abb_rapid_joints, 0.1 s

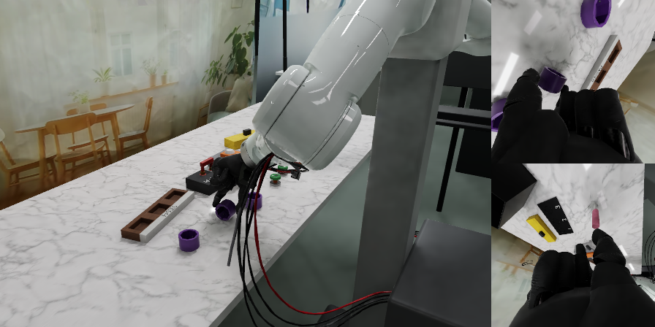R joints -141 -35 123 -130 -44 -33 19, 295 -265 195, -12 38 -92, -93 -37 -3, 31, tips 2 -116 201, 1 -160 199, -9 -122 125, 3 -126 100, 12 -121 79. L joints 81 -30 -29 -119 88 25 -44, 332 240 31, 1 24 -97, 100 -2 0, 56, tips -36 105 222, -29 171 205, -22 125 120, -8 126 111, 4 126 102. Camera -162 904 496, 50 -77 -39, -84 -54 -1
T_ROB_R: MoveAbsJ [-141.4,-35.3,123.3,-130.0,-44.2,-32.6,19.5], vmax, fine, tool0;
T_ROB_R: g_MoveTo 31.1;
T_ROB_R: Set_thumb [2.1,-116.1,200.5];
T_ROB_R: Set_index [1.4,-159.7,199.4];
T_ROB_R: Set_middle [-9.3,-121.6,125.3];
T_ROB_R: Set_ring [2.8,-125.9,100.1];
T_ROB_R: Set_little [11.7,-120.7,79.3];
T_ROB_L: MoveAbsJ [80.8,-30.5,-28.9,-118.9,87.8,25.3,-44.0], vmax, fine, tool0;
T_ROB_L: g_MoveTo 55.9;
T_ROB_L: Set_thumb [-36.4,104.6,221.7];
T_ROB_L: Set_index [-28.7,171.3,204.5];
T_ROB_L: Set_middle [-22.2,124.7,120.4];
T_ROB_L: Set_ring [-8.0,125.6,110.6];
T_ROB_L: Set_little [4.4,126.4,101.8];

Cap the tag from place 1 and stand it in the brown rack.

T_ROB_R: g_MoveTo 34.0;
T_ROB_R: Set_thumb [2.7,-116.6,200.2];
T_ROB_R: Set_index [1.8,-159.0,199.1];
T_ROB_L: MoveAbsJ [75.8,-42.6,-21.4,-114.3,108.8,17.7,-67.5], vmax, fine, tool0;
T_ROB_L: g_MoveTo 59.1;
T_ROB_L: Set_thumb [-35.9,105.1,221.7];
T_ROB_L: Set_index [-28.3,170.9,204.4];
